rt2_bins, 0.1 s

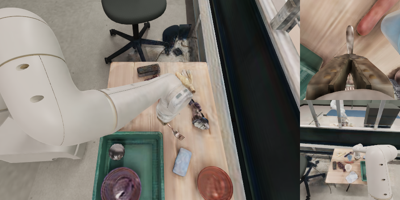R 630 -104 58, 0 0 -100, 80 61 0, 10. Camera 535 -361 792, 4 45 -89, 100 -7 1

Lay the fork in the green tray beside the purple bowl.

0 127 127 144 128 128 128 255
